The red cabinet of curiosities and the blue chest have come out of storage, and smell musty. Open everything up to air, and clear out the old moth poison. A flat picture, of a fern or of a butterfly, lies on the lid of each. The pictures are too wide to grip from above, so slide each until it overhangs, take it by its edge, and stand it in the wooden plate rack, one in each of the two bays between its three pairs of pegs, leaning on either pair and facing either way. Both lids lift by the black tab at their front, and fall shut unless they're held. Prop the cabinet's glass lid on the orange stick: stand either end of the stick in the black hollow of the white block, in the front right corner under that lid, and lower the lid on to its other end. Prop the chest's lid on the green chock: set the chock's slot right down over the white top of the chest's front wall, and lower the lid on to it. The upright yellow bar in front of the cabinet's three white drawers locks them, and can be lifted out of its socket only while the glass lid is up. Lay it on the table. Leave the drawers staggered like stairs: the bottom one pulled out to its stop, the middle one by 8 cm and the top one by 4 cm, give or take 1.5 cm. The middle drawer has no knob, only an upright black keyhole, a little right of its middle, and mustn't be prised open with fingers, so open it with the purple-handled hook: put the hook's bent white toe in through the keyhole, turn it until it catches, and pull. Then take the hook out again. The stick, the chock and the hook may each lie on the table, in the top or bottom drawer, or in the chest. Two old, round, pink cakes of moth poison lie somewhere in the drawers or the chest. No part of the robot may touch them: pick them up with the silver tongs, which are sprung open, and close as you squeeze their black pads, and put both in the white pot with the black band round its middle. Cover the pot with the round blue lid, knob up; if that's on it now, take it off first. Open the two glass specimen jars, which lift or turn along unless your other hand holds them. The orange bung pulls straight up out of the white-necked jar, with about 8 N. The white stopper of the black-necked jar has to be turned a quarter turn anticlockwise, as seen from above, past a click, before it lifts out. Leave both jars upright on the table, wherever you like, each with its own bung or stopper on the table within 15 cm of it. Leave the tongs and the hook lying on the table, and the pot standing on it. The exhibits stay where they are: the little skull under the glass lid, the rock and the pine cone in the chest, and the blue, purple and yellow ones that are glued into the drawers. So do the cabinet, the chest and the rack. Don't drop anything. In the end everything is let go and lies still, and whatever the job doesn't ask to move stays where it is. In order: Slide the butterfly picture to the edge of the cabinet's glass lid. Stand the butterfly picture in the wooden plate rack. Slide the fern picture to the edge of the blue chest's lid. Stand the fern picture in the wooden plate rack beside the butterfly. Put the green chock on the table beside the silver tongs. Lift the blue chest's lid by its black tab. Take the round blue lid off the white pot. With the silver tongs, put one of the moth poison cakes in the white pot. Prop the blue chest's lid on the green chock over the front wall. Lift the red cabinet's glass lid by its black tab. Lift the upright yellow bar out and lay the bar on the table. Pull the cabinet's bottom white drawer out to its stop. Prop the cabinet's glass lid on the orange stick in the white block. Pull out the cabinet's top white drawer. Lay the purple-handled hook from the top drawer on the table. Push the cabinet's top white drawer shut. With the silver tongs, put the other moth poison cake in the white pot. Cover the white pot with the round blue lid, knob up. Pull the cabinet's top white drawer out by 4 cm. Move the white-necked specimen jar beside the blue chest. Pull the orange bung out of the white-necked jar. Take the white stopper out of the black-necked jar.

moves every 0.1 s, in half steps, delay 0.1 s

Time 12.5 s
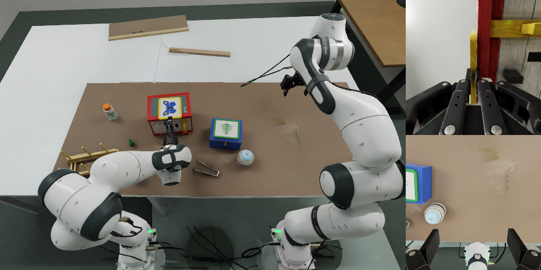C559 R604693411499600495600501503087e612649298 L461738413492501600500600499009e424648279

L487384467494490497491
L479352470496484496491
L475338474494480492491
L473332476492478490491
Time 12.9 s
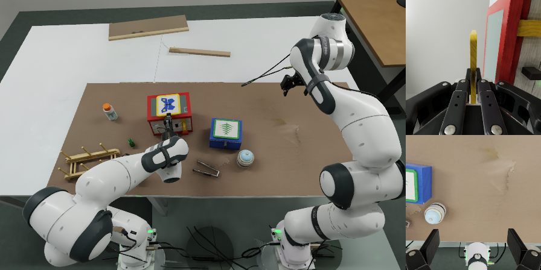C559 R604693411499600495600501503087e612649298 L460723411486506599504600494009e419649267

L472334477489478488491
L466338475488476484491
L460342472486472482491
L440354465482466478491
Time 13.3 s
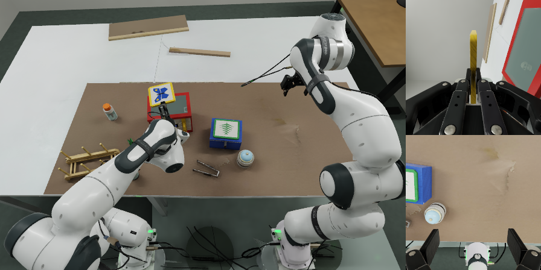C559 R604693411499600495600501503087e612649298 L456698410474514596515598490009e414653254

L424366458479462476491
L398392448476458470491
L384414441473454467491
L373448431469454466491
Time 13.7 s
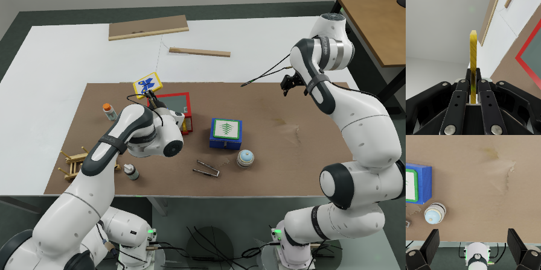C559 R604693411499600495600501503087e612649298 L443678405459529587535593486009e410656246

L369472424466454463491
L367492423464456462491
L367504420463456461491
L369512422461456462491
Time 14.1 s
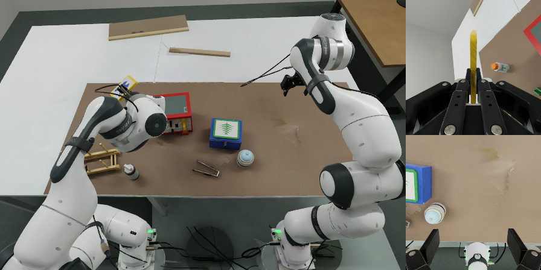C559 R604693411499600495600501503087e612649298 L421673397448549570557581486009e407659243

L370518423460458461491
L374530424460456461491
L377540427458456460491
L389562429460456458491
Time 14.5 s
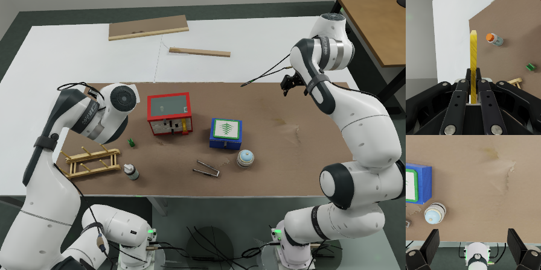C559 R604693411499600495600501503087e612649298 L399675387447570548576564491009e406659243

L398578434460456458491
L416606438461460459491
L431624443464462462491
L454640453470468465491
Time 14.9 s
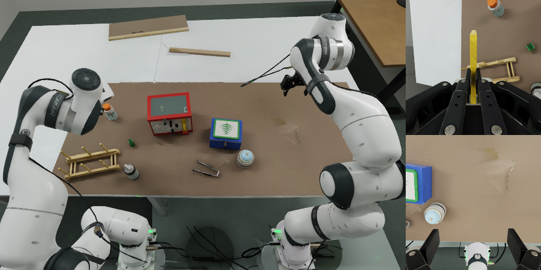C559 R604693411499600495600501503087e612649298 L380687379454585525588547502009e407657245

L470652462474470466491
L486662465476474470491
L496666472479476473491
L502664477482478475491
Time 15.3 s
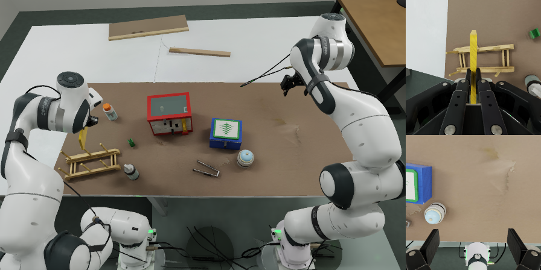C559 R604693411499600495600501503087e612649298 L372709375464593509593534512009e407655250

L506660478482478475491
L506644476483482477490
L506630473485484478491
L513588477488490484491
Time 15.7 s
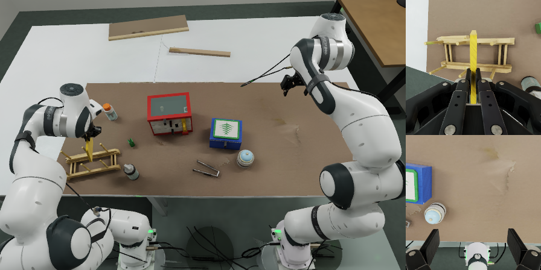C559 R604693411499600495600501503087e612649298 L369730373473596498594527519009e407653256

L519552482492494488491
L525524487495498490491
L526512489498500493491
L526508489498500493491
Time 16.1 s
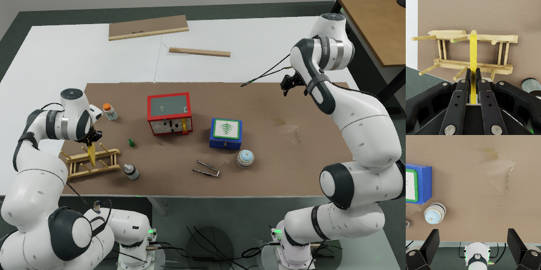C559 R604693411499600495600501503087e612649298 L368736373475597496594525521009e407652259

L528508487498500493491
L525508487497502494491
L519506488
L512502489
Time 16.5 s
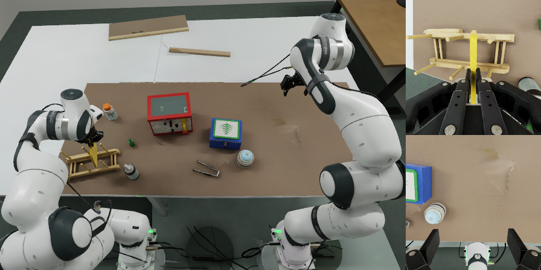C559 R604693411499600495600501503087e612649298 L370737372478597495595523522009e407652259

L508498491
L504496493
L503496494
L501496496
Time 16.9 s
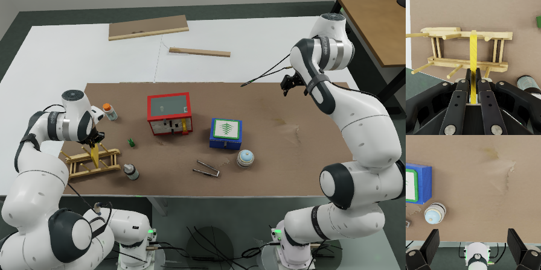C559 R604693411499600495600501503087e612649298 L371737371478597495595523521009e407652258

hold
hold
hold
hold
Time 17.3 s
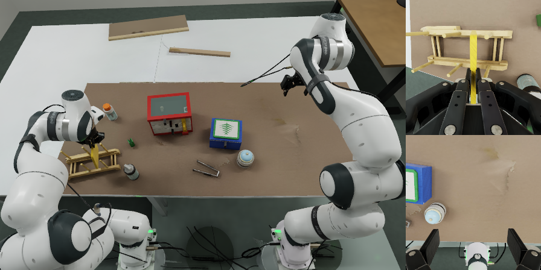C559 R604693411499600495600501503087e612649298 L372737371478597495595523520009e407652257

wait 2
L503508506501498501491
L508514510
L510528509
L513540509
L511536512
L506528514
L502516515503496503491
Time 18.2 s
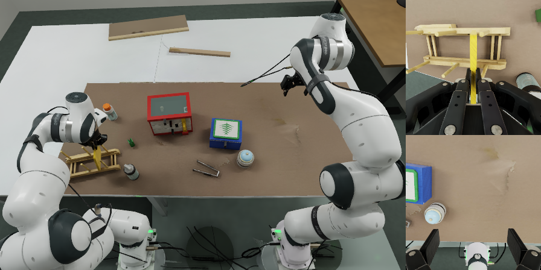C559 R604693411499600495600501503087e612649298 L374741370479597493596522519009e407652258

L499510516504496504491
L498508517506496503491
L497508516506496503491
L496506513
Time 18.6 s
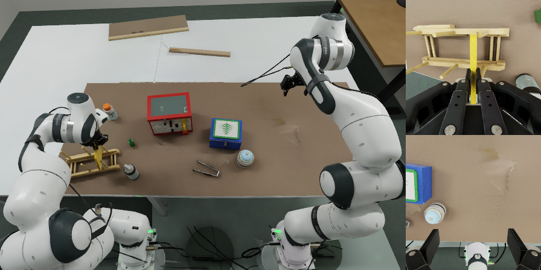C559 R604693411499600495600501503087e612649298 L374741371478597494595522520009e407652258

L496506507
L494504503
L494502500
L496500499
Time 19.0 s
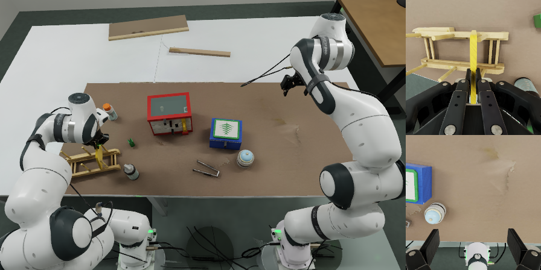C559 R604693411499600495600501503087e612649298 L374742372478597495595522521009e407652259

L496498499
L496498499
L497498497
L497498497
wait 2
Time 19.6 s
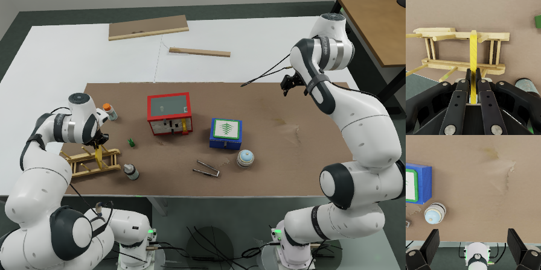C559 R604693411499600495600501503087e612649298 L374742372478597495595523521009e407652259

hold
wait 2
R482516505500502500460 L501500499500500500521
R467534510503504500460 L501500499500500500521
R440558519503506500460 L501500499500500500521
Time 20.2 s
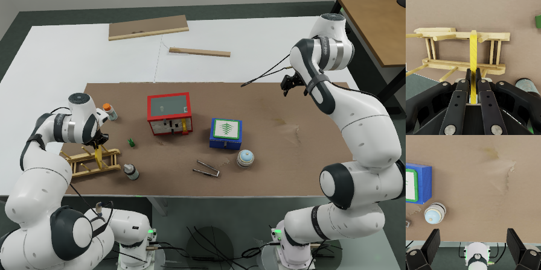C559 R602695412499600495600501503060e612649298 L374742372477597495595523521024e408652259

R419574524503508500475 L501500499500500500512
R404586526503510500491
R397590531503510500500
R394594534503510500500 L504480498
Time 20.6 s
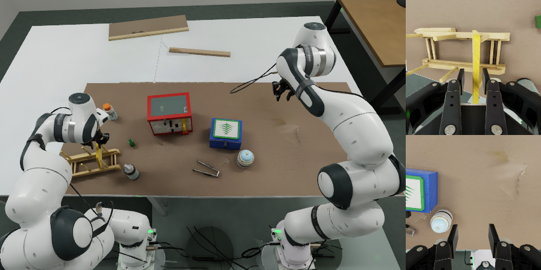C559 R590705415500600496600500500043e610650300 L374742372477597495595523521030e408652259

R393594535503510500500 L510458498499500499500
R391596537504510498500 L518438500494506500500
R391596537504510498500 L527424503489512501500
R392596539504510498500 L543432509481530507500
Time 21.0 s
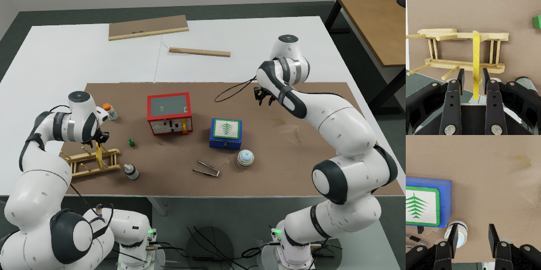C559 R573720420499600497600501496043e607651306 L375736373475597496595525520030e408652258

R392594542504510496500 L557446514471548511500
R392594545504510496500 L573462518464562516500
R389594548504510496500 L577472519458570519500
R391588549506510497500 L580478521456576522500
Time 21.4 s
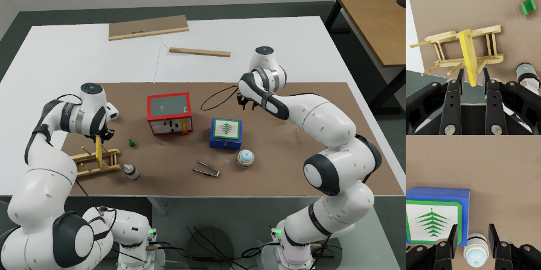C559 R557735424499600498600501493043e603655314 L385729374466594493594533491030e408651259

R392584551506510497500 L583480524454578524500
R407570543506508497500 L586482524453578525500
R421558537504506498500 L589482524450578525500
R446538527504506498500 L592484524449578527500
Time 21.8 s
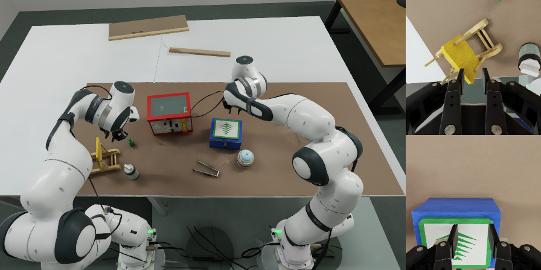C559 R542748428500600499599500490043e598660323 L398727376451587492577539449030e410650265

R465522517 L593484525448578528500
R479510511503502500500 L595486524448576531500
R485504505 L597488523446576532500
R488502505 L602490522446574532500
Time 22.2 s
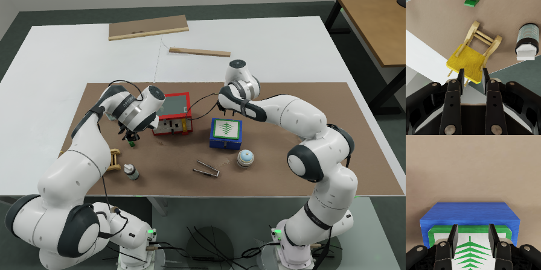C559 R538751429499600499599501489043e596662326 L412726379436577498544534417030e413648271

R490500505 L603492523445574534500
R492500506 L606492523445572537500
R493500505 L609492523445572540500
R493502505 L611494520445570542500
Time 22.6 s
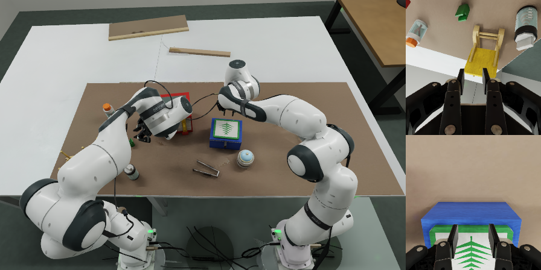C559 R538751429499600499599501489043e596662326 L428725381425565510503518402030e418648278

R493502505 L614494520446568545500
R495502506 L617494517446566548500
R496500504 L620496517444566550500
L621496515445564552500
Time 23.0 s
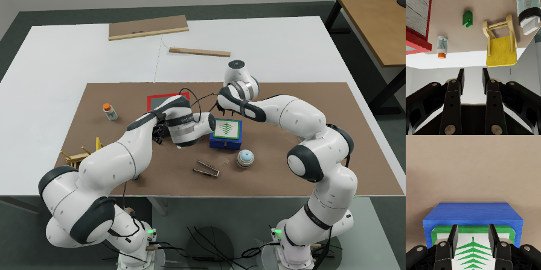C559 R537752429499600500599501488043e596662326 L444724383418552526466493406030e424648284

L622498514448562555500
L625498511451560558500
L628500508451560561500
L626502504453556560500
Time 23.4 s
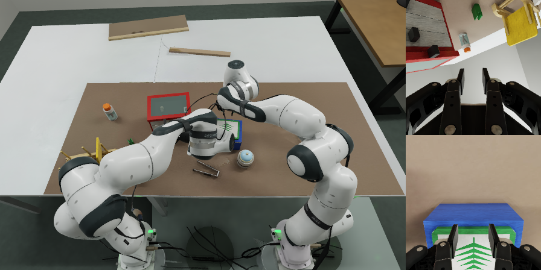C559 R537751430499600501599501488043e596662326 L462724384419537546442463427030e431649289

L625504502455554562500
L620510501461552561500
L620518501462550563500
L617532498466546564500
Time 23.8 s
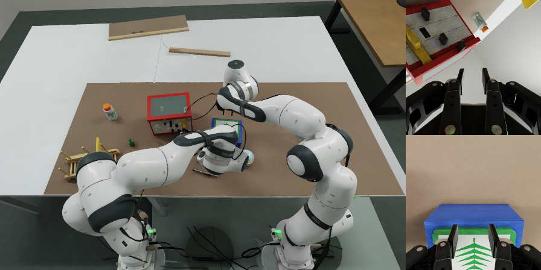C559 R537752430499600501599501488043e596662326 L480724384428525564438436455030e438650292

L617544496469546564500
L614560493472542564500
L611570490476538562500
L604580489480534560500
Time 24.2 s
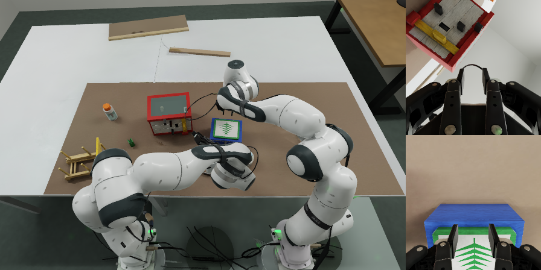C559 R537752430499600501599501488043e596662326 L497731383441514580450416478030e446653296

L600586488485532559500
L596590487486530557500
L594592488487528556500
L593592487489526554500
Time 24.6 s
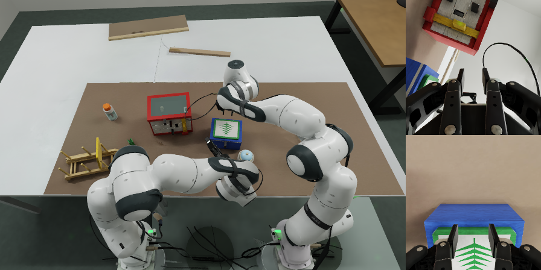C559 R537752430499600501599501488043e596662326 L511743381456506590470405492030e456659301

L591592488489526554500
L583590486491526551500
L576588482492524547500
L550564486496514534500
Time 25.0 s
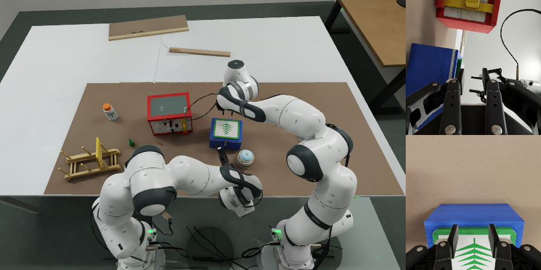C559 R537752430499600501599501488043e596662326 L523755379471502596491400499030e464665305

L531540493497506521500
L514518499498500514500
L507506504499496513500
L504504504501496511500
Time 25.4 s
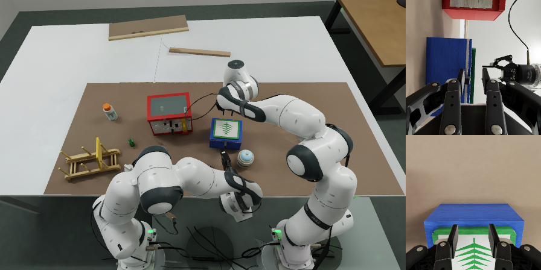C559 R537752430499600500599501488043e596662326 L526759378476501597497400500030e467668306

L504504504499496510500
L503506503500496508500
L501506501500496506500
L499506499
